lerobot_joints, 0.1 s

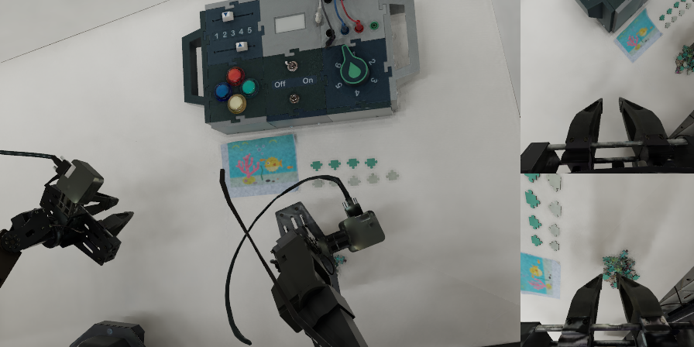R joints 45 20 36 7 34 105, 220 -42 43, -5 9 -99, -91 -41 1, 23. L joints 4 -11 51 -23 37 57, 282 266 137, 24 -22 -94, -61 -79 3, 30. Camera 292 -200 859, 7 29 -95, 2 -96 -29
{"right_j1.pos": 44.8, "right_j2.pos": 19.6, "right_j3.pos": 35.7, "right_j4.pos": 7.3, "right_j5.pos": 33.7, "right_j6.pos": 105.1, "right_grip.pos": 34, "left_j1.pos": 3.8, "left_j2.pos": -10.9, "left_j3.pos": 51.3, "left_j4.pos": -23.2, "left_j5.pos": 37.5, "left_j6.pos": 57.4, "left_grip.pos": 44}

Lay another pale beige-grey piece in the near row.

{"right_j1.pos": 47.8, "right_j2.pos": 20.1, "right_j3.pos": 36.9, "right_j4.pos": 9.1, "right_j5.pos": 32.0, "right_j6.pos": 104.2, "right_grip.pos": 32, "left_j1.pos": 3.8, "left_j2.pos": -10.9, "left_j3.pos": 51.3, "left_j4.pos": -23.2, "left_j5.pos": 37.5, "left_j6.pos": 57.4, "left_grip.pos": 44}
